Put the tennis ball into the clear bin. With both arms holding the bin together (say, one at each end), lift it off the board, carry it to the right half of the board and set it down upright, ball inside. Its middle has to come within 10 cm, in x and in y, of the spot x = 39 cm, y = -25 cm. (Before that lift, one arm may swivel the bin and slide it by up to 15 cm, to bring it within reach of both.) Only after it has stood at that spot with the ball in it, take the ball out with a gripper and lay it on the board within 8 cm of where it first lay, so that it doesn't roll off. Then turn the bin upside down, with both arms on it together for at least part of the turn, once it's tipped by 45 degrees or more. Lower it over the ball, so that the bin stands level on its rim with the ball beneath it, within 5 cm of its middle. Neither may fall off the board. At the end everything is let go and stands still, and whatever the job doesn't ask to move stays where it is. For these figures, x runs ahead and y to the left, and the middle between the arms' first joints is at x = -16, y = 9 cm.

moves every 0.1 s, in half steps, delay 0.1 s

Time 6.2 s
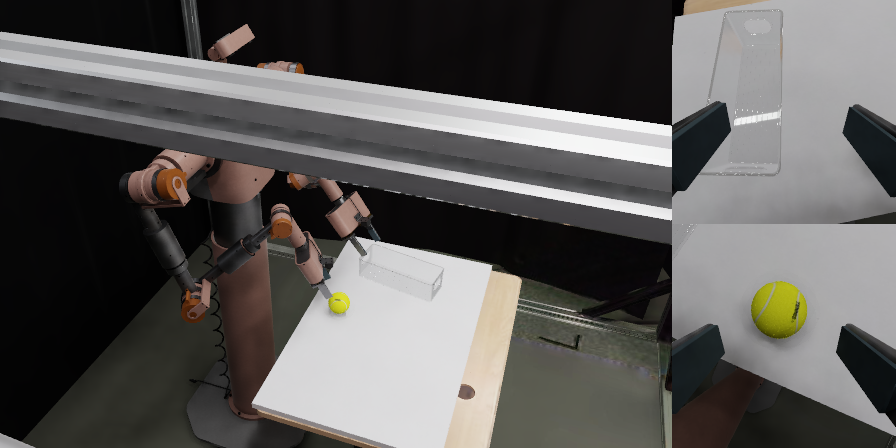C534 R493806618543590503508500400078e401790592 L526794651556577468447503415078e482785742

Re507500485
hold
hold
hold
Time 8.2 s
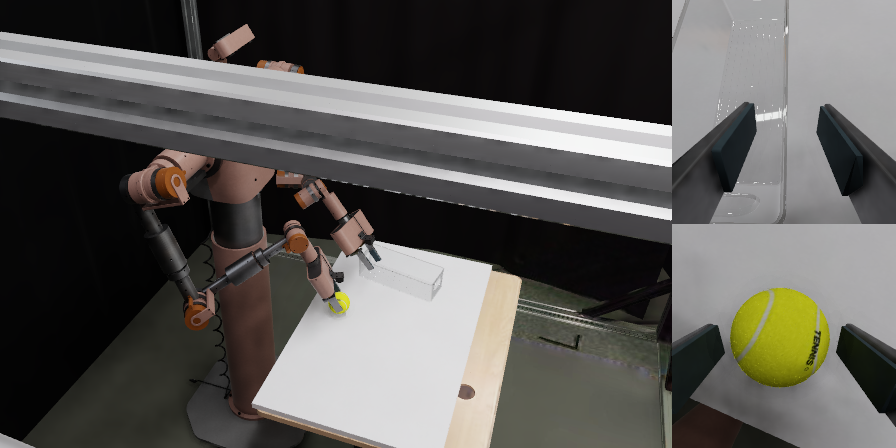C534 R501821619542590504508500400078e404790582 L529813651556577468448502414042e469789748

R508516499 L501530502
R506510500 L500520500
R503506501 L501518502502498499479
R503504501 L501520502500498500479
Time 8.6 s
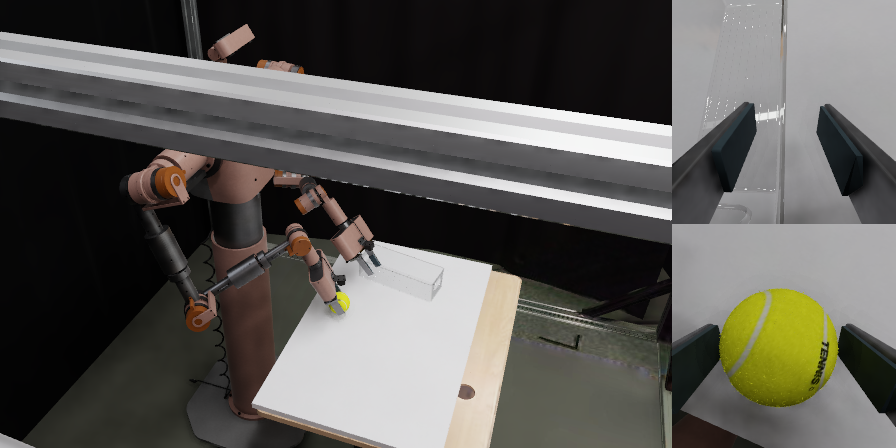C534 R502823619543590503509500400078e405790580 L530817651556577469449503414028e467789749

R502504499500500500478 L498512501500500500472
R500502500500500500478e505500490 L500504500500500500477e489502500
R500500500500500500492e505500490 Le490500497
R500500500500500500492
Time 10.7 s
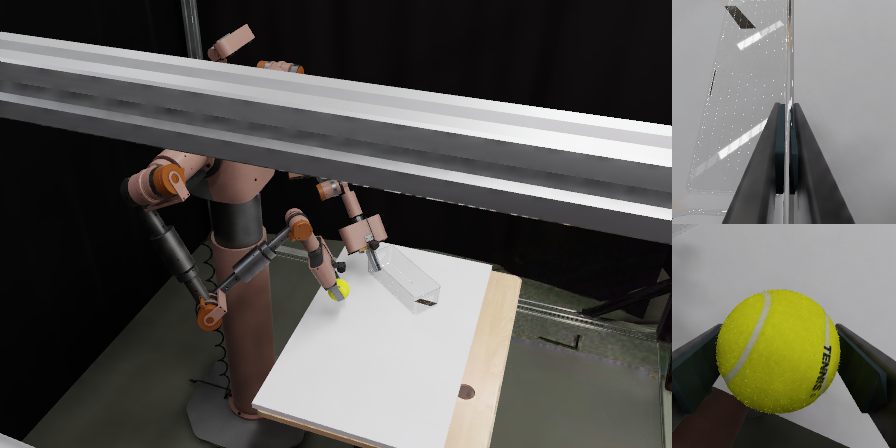C534 R502809619542591504508500400065e414787578 L532819653533576444412504452002e480787768

R502484499 L506500504500522500499e526488520
R500486500 L505500502499526498499e527488522
R500486500 L504500505500522500499
R500488500 L504500505501522502499
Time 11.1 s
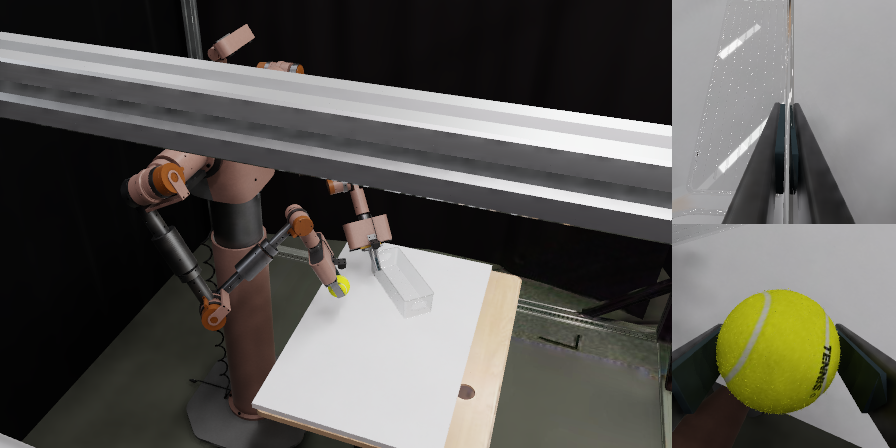C534 R502807619542591503509499400065e416787577 L532819654524576439406504467002e488784774

R502488499 L506500504500524500499
R502488499e514494486 L506502504500520500499e531482514
R500492500e513494483 L505500502500514500499e517492505
R500492500 L503500501500516500499
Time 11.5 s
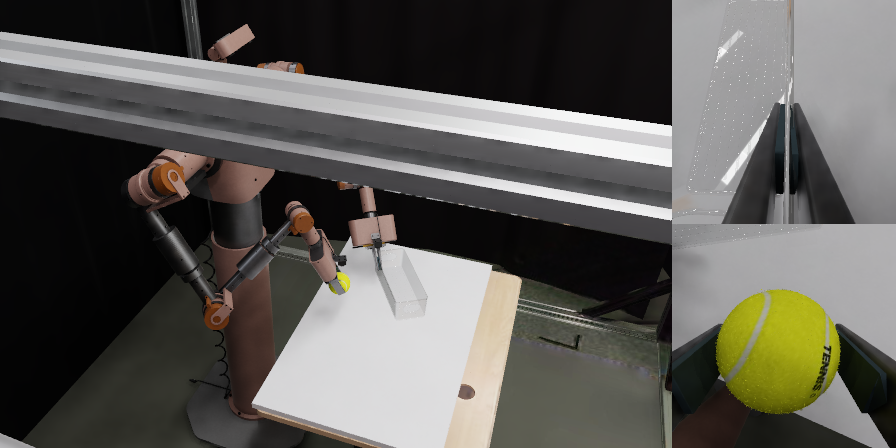C534 R502805619542590504508500400065e418786576 L533819654515576437402504482002e496780778

R500492500 L501500502500520500499
R500492500 L501502504501518502499
R500494500 L503500503500516500499
L504500501502510499499e506496498
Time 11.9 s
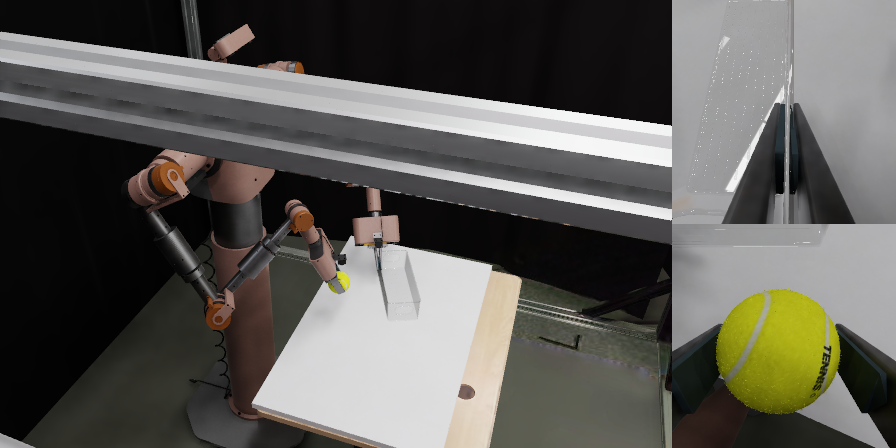C534 R502804619542591503509499400065e420785575 L533819655506576435400504495002e501777779

R500496500e510496486 L503500501502510499499e504498494
R500494500e511494483 L503498501500514500499
R501494497 L503500501500516500499
R500496500 L503500501500516500499
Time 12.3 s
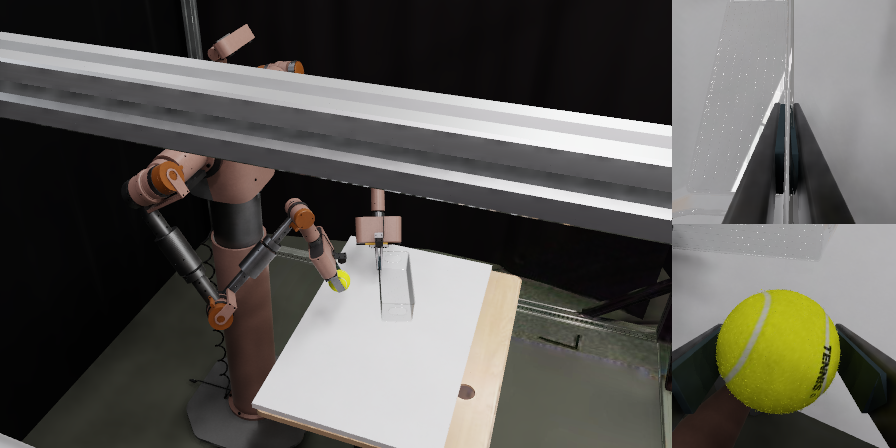C534 R502802619543590504509500400065e421785574 L533819655500576435400504505002e504774779

R500496500 L501500502500514500499
R500496500 L501500502500516500499
R500494500 L501500502500522500499e518488491
R500494500 L503500501500524500499e519488487
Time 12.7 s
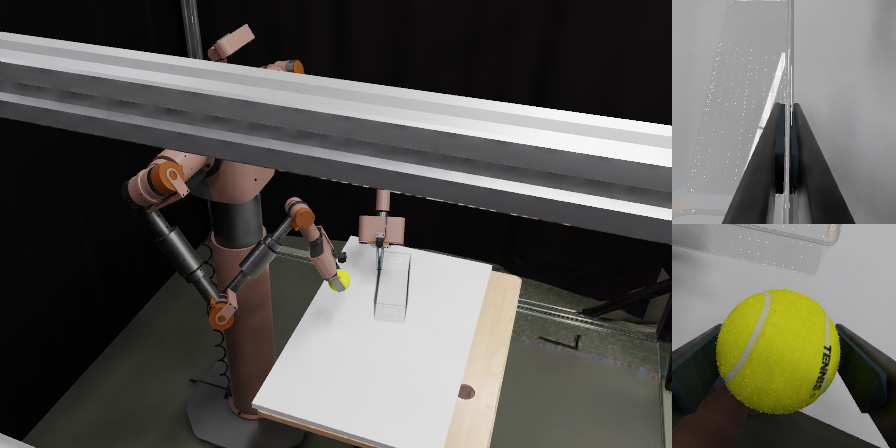C534 R502802619542591503509499400065e422784573 L533819655491576436402504518002e509771779

Re508496487 L504500501500514500499
R500496500e509494484 L502500499500518500499
R499496498 L500500500500526500499
R500496500 L501502502503520501500
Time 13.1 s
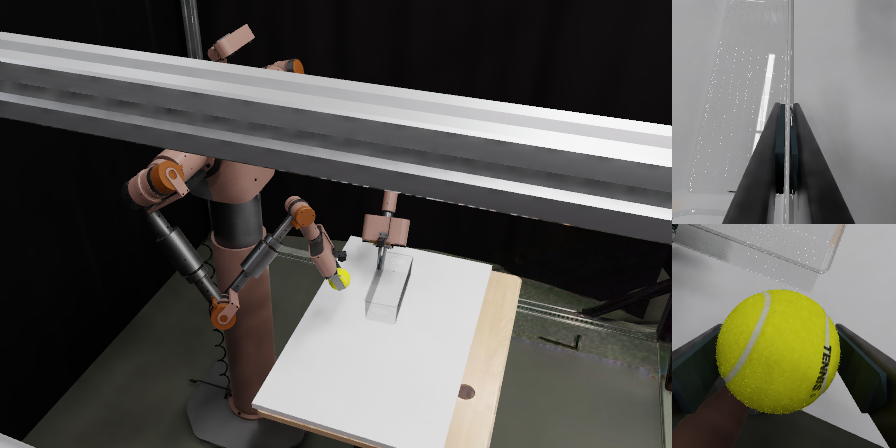C534 R502801619543590504509500400065e423784572 L534819655481576438406504533002e513768777

L503498501500512500499
L500500500500506500499
hold
hold
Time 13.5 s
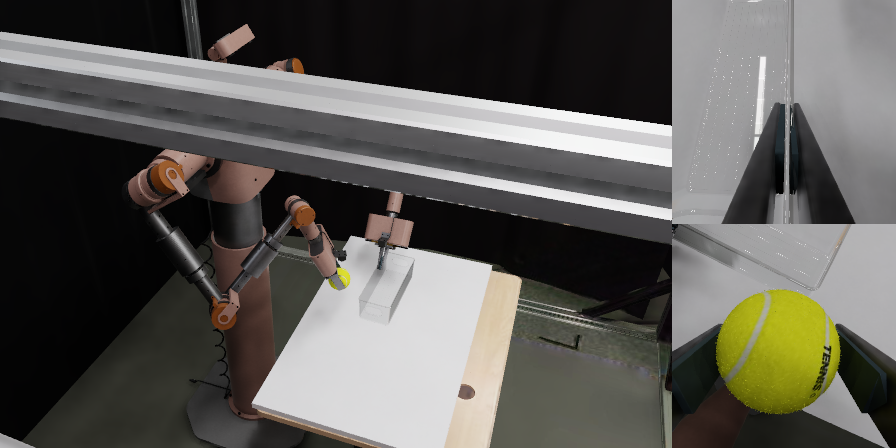C534 R502800619543590503508500400065e424783573 L534819655478576439408504538002e515766776

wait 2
R513500502500506500490
R527498503500510500490
R548498508500518500490
R565496510500526500490
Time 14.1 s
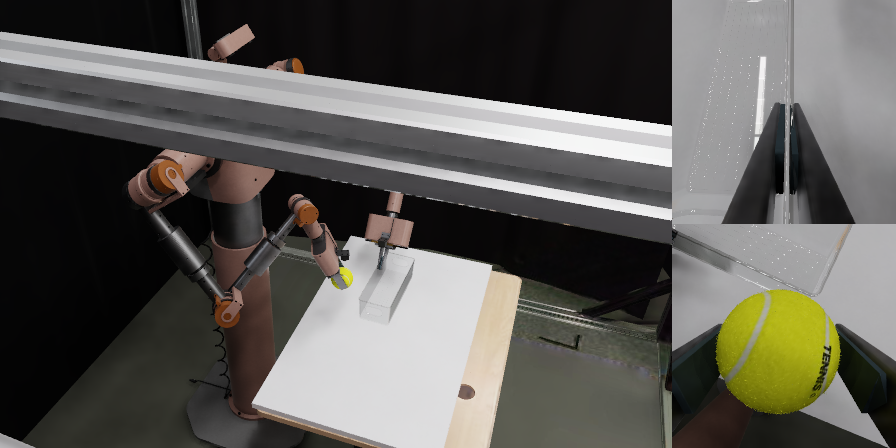C534 R507800620542591501501500400065e428782575 L534819655478576439408504538002e515766775

R555496512499520498490
R553496511499520498490e547476517
R564498511500526500490e558466520
R563496509498522501490
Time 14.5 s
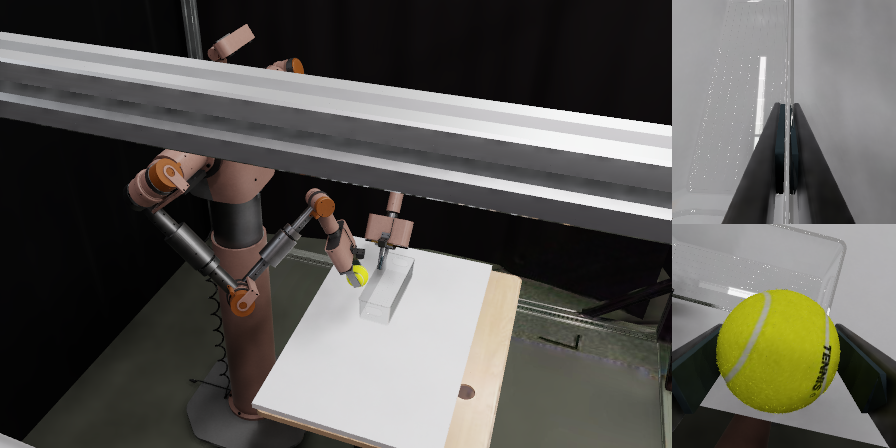C534 R519800622542591493482501402065e436777582 L534819655478576439408504538002e515766775

R564498511500522500490
R569502514500524500490
R553504511500520500490e547464513
R537528508500514500490e528478496
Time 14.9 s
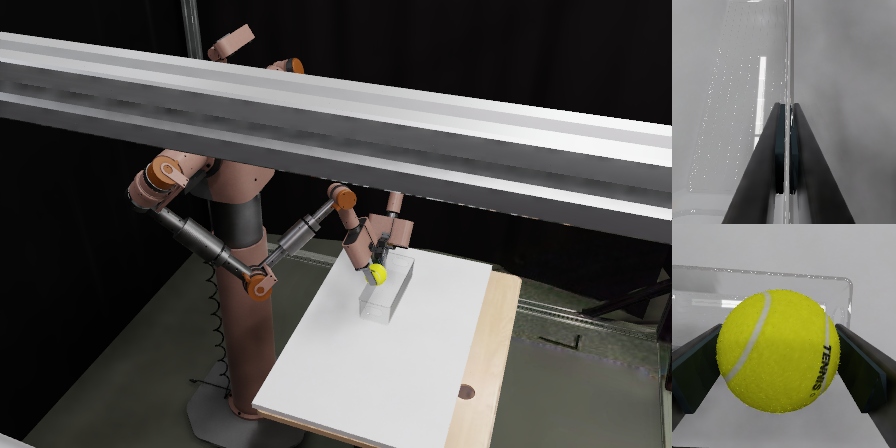C534 R532800624540591486465501406065e445772587 L534819655478576439408504538002e515766775

R530554502498508501490
R517544500
R505548502
R501564502e492508484
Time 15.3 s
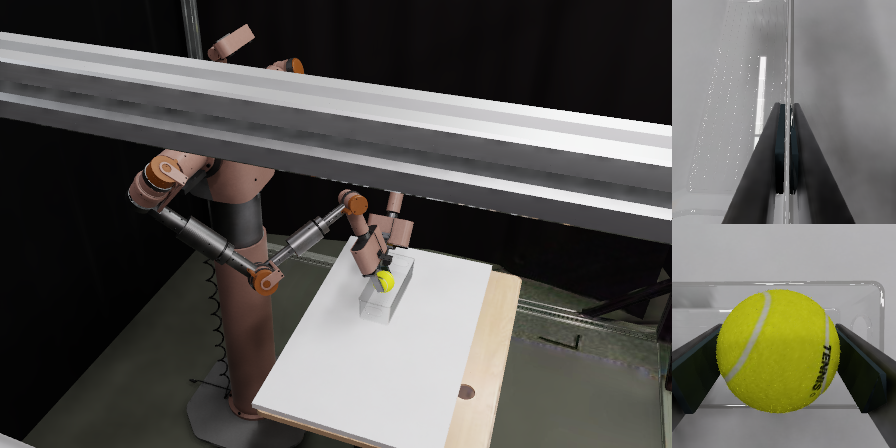C534 R536809625540590485463501407065e447770587 L534819655478576439408504538002e515766775

R496570499e493508479
R497554497
R499540498
R499526498
